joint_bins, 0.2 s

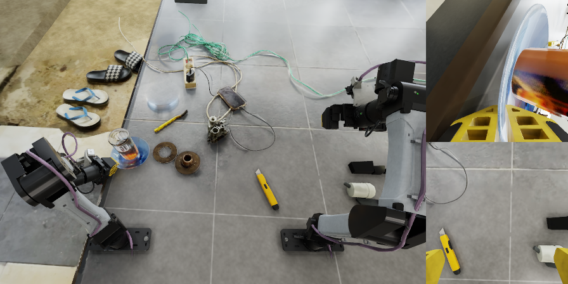R joints -14 77 97 -84 -6 -11, 272 -367 311, 45 0 -89, -1 -100 -1, 94. L joints 44 101 35 -17 56 -9, 272 392 21, 62 -55 -56, 42 -36 83, 5. Camera -146 23 861, 53 -1 -85, 0 -100 2

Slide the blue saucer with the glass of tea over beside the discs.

128 128 128 128 128 128 255 128 128 128 128 128 128 0
